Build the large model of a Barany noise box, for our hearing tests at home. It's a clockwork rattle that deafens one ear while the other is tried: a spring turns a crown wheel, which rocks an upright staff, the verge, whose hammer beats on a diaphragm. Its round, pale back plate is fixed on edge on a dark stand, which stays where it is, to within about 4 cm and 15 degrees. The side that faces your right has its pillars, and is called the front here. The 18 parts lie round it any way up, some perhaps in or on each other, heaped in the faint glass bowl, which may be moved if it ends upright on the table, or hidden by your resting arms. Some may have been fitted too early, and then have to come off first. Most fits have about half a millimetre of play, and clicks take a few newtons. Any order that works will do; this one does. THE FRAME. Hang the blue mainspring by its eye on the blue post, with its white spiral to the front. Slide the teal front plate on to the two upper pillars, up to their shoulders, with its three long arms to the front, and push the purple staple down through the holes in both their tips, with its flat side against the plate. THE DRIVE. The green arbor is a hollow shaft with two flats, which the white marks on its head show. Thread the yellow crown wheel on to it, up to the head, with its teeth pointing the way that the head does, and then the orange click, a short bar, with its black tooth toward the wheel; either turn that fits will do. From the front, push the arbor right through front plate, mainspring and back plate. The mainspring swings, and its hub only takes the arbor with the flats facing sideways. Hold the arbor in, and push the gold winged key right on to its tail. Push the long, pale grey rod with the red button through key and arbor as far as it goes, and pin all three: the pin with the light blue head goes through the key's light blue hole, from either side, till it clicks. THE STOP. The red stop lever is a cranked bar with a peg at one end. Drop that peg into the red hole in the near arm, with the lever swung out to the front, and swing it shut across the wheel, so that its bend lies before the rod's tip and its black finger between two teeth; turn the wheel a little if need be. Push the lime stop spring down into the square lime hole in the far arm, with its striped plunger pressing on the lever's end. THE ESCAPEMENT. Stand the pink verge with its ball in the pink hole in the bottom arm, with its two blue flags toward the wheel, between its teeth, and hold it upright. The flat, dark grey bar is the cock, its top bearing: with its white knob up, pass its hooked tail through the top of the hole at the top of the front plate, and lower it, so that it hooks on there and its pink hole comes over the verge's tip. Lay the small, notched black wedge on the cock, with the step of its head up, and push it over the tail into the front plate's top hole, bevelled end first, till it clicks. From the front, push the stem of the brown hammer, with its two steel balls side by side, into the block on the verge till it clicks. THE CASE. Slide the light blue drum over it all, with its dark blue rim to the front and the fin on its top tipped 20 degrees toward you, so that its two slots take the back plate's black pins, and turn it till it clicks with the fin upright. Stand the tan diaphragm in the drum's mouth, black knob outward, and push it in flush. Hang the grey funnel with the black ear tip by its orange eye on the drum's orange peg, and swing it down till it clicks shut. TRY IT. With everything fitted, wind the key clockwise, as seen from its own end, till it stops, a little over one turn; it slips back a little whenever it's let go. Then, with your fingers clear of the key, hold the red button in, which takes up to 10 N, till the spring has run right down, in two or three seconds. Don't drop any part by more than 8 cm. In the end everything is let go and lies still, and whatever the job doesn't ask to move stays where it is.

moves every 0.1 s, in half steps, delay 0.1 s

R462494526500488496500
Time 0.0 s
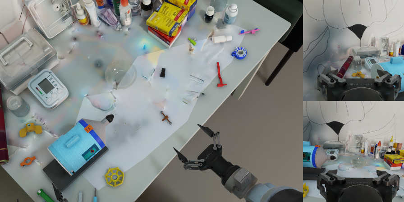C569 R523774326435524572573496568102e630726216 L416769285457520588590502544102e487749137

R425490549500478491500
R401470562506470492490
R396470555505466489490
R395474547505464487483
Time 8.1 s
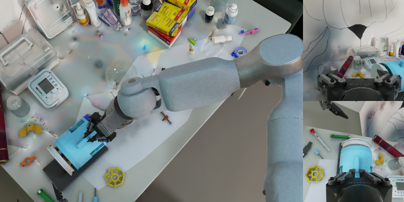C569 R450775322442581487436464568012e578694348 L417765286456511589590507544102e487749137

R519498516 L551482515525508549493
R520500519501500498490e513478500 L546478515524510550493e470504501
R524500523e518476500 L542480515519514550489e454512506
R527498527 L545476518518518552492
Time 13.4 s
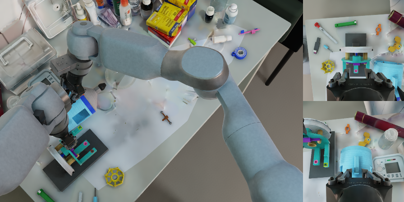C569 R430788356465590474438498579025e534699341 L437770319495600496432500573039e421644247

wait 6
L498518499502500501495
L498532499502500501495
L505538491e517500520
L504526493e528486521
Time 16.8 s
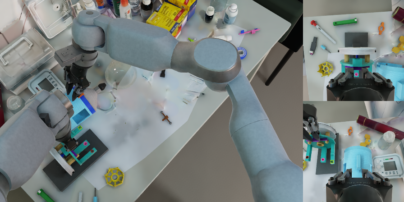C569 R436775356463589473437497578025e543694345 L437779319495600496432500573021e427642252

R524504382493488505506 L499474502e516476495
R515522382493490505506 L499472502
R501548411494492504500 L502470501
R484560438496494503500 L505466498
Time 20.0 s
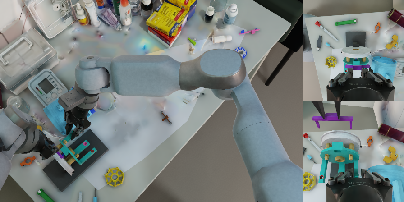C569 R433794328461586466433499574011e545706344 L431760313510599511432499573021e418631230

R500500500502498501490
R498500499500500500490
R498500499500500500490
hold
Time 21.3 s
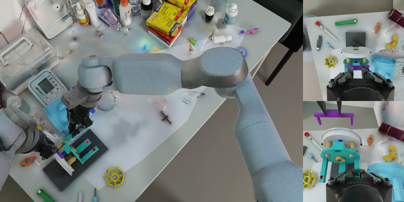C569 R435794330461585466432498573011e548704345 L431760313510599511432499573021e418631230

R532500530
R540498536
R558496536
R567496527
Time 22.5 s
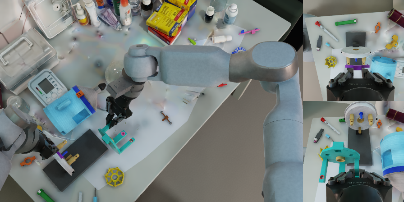C569 R468794336459584465433498574011e578703347 L431760313510599511432499573021e418631230

R545506482
R533522483497500501490
R533534483
R542542483497502501490
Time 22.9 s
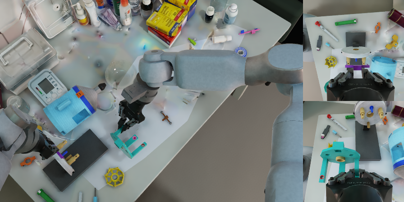C569 R476798333459584464433499574011e586704345 L431760313510599511432499573021e418631230

R527528487
R513524493
R504524497
R503524499
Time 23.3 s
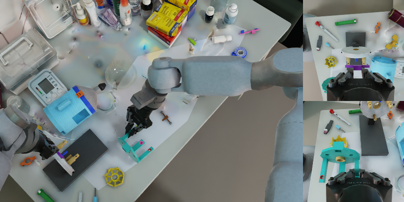C569 R479804332458583464434498575011e589706344 L431760313510599511432499573021e418631230

R503520499
R501516498
R501514498
R503514499
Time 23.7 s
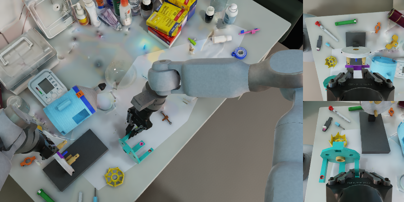C569 R480808332458583464434499575011e588708344 L431760313510599511432499573021e418631230

R502510501e500514496
R502508501e500514496
R498506499
R498504499
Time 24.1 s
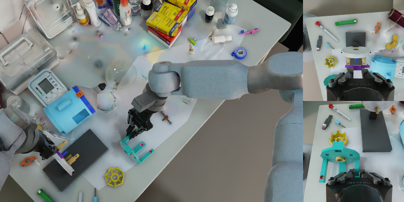C569 R480810332458583464434499575011e588709343 L431760313510599511432499573021e418631230

hold
hold
hold
R500498500500500500515
R500498500500500500515
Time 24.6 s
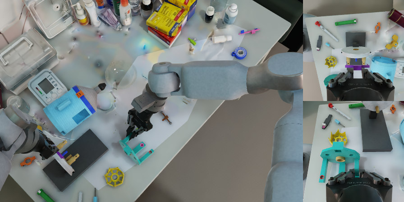C569 R480810332458583464434499575012e588710343 L431760313510599511432499573021e418631230

R500498500500500500513
hold
hold
hold
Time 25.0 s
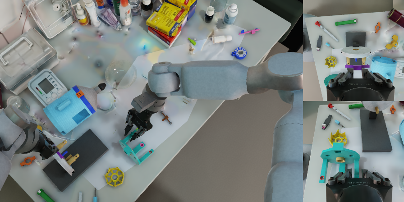C569 R480810331458583464434499575025e589709343 L431760313510599511432499573021e418631230

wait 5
R507484508
R515470514
R527446532502504496500
R537432537504508493500
R543444547506512492508
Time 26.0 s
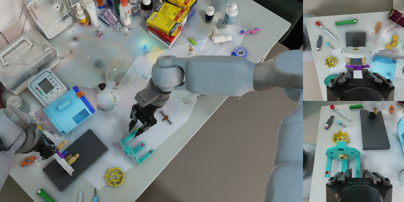C569 R486801336460585466436500577025e593705343 L431760313510599511432499573021e418631230

R547464544506512492508
R552476542505512491506
R534484526503506495500
R536490530503506495505e522498491
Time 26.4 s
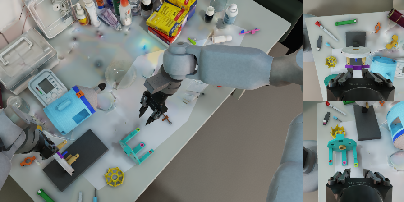C569 R494795345462588472442501581033e601700341 L431760313510599511432499573021e418631230

R547490535504506493505e529498488
R556486549504510493500
R534492531502506496500
R535494533503506495505
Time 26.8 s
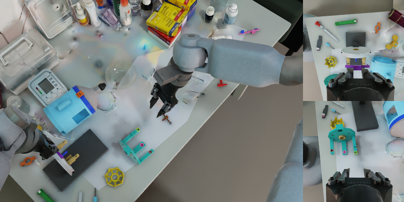C569 R503794351465590475446502584037e606698339 L431760313510599511432499573021e418631230

R545492539503506495505
R557492551504510493500
R539496533502506496500
R537498533502504496500
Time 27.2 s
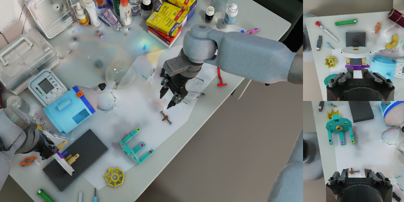C569 R512792359467592478450502586042e610696337 L431760313510599511432499573021e418631230

R548498538503506495500
R560496551504508493500
R538498531502504496500
R537500533502504496507
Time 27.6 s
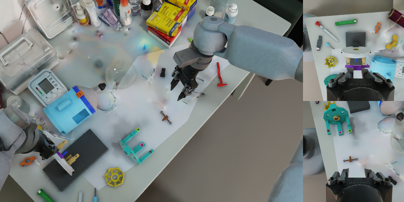C569 R521791366470593481453502588042e613695336 L431760313510599511432499573021e418631230

R548500538503506495507
R560498551504508493505
R537500533502504496500
R537500533502504496500e508506493
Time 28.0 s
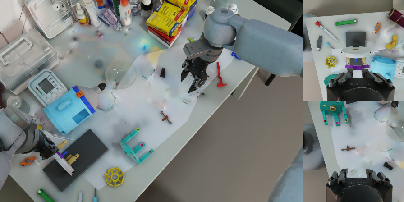C569 R530791373472595484456503590048e615694334 L431760313510599511432499573021e418631230

R550502539503506495500
R558500550503508495500
R537502533502506496500
R537502533502506496507
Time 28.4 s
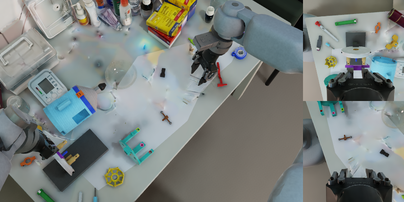C569 R539791380475596486459503591048e617694333 L431760313510599511432499573021e418631230

R547502540502506496507
R560502551503508495505
R542502533502504496500
R540504532502504496500
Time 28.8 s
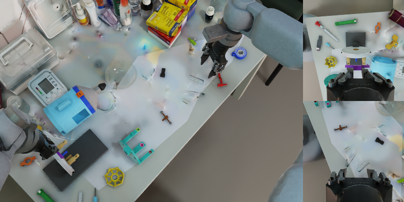C569 R547791387477597488463503593054e617694333 L431760313510599511432499573021e418631230

R550506539503506495500
R560506549504508493500
R538504531502504496500
R536506532502506496508
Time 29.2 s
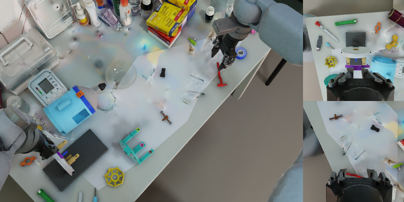C569 R556792394480598491466502594054e617694333 L431760313510599511432499573021e418631230

R545508539503506495508
R560510546502508492506
R539508529501506494500
R536510532503506495505
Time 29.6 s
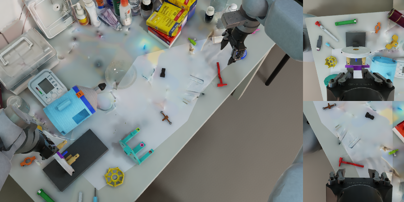C569 R566793402484598493471502596062e615694334 L431760313510599511432499573021e418631230

R545512539504506493505
R559516548505508491500
R539512529503506495500
R537518528503508495500
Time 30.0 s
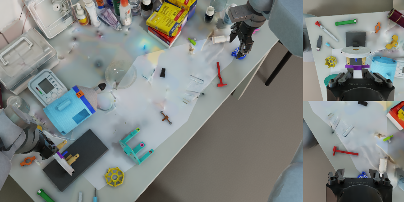C569 R574795410488599496475501597067e613695336 L431760313510599511432499573021e418631230

R543524535505510491500
R547526535503510490500
R536522527502508492500
R525526517504506493500
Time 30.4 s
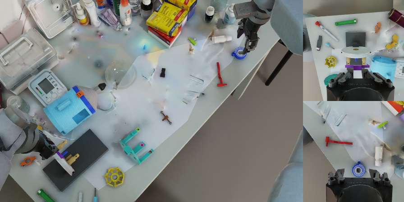C569 R582799416493600499482499598067e610697337 L431760313510599511432499573021e418631230

R515530510503506495500
R510528503500504496500
R507522504500504496500
R505518503
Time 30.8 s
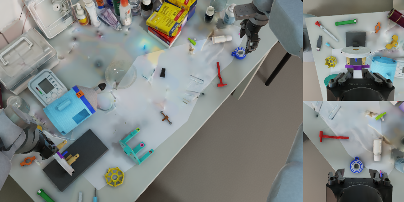C569 R584804418496600501485499599067e607698338 L431760313510599511432499573021e418631230

R505518503502502496500
R505518503
R504518502501502498500
R504516502501504498500
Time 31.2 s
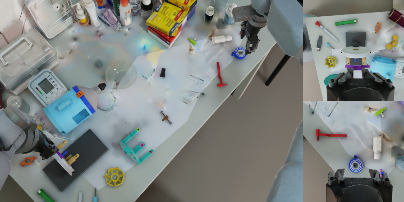C569 R585806418498600502486498599067e606699339 L431760313510599511432499573021e418631230

R503510499
R500504500
Re494494504
hold
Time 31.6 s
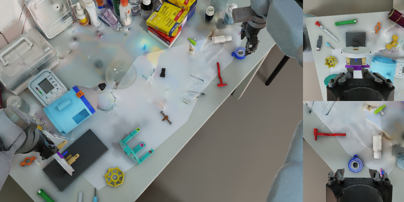C569 R585808418498600502488498599067e606700339 L431760313510599511432499573021e418631230

hold
hold
hold
hold
